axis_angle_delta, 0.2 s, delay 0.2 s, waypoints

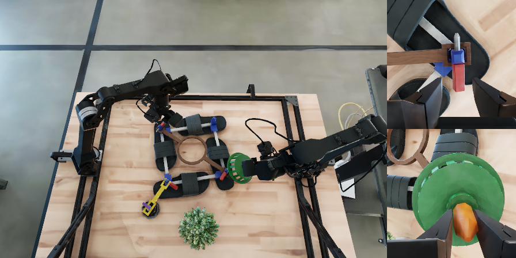R -30 -194 177, 22 47 -86, 26 -87 -41, 19. L 189 147 122, -10 7 -99, 62 78 -1, 28. Camera -294 14 1054, 43 0 -90, 1 -100 0

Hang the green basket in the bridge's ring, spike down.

right position: -1.3 5.0 2.0; rotation: 0.92 0.00 -0.40 33.1; gripper: 0.0
left position: -5.6 -2.6 3.4; rotation: -0.93 0.21 -0.31 23.0; gripper: 3.4
